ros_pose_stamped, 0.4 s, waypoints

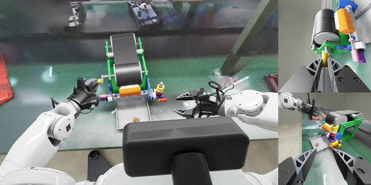R 352 -133 167, 33 81 -48, 93 -37 0, 48. L 471 203 185, 85 -43 -31, -36 -4 -93, 18. Camera 11 48 872, 50 -3 -87, -5 -100 0
right_pose: {position: {x: 0.3516, y: -0.1326, z: 0.1666}, orientation: {x: -0.714, y: -0.481, z: -0.422, w: 0.285}}
right_gripper: {position: 0.0478}
left_pose: {position: {x: 0.4715, y: 0.2033, z: 0.1851}, orientation: {x: -0.490, y: 0.645, z: -0.527, w: 0.258}}
left_gripper: {position: 0.0177}

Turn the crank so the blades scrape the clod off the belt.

right_gripper: {position: 0.0487}
left_pose: {position: {x: 0.4657, y: 0.2039, z: 0.1653}, orientation: {x: -0.497, y: 0.648, z: -0.520, w: 0.251}}
left_gripper: {position: 0.0000}
